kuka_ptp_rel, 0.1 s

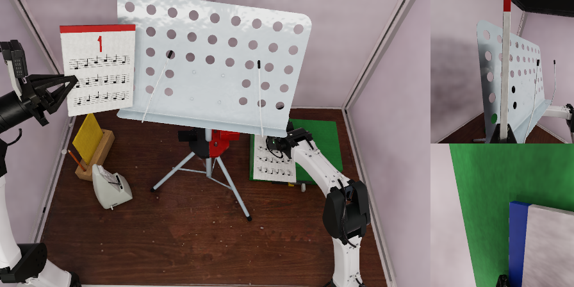R joints 23 122 106 -35 17 112, 536 -229 145, 67 -5 -74, -74 6 -67, 0. L joints 2 93 143 -40 57 -19, 323 272 627, 57 -82 8, -81 -55 21, 5. Camera -123 -12 1113, 53 0 -85, 1 -100 1

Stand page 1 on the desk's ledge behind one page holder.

R: PTP_REL {A1 0.01, A2 -0.17, A3 -0.40, A4 0.45, A5 0.07, A6 -0.06}
L: PTP_REL {A1 -0.12, A2 0.06, A3 0.40, A4 -0.37, A5 -0.11, A6 0.20}
L: GRIP(0.0)
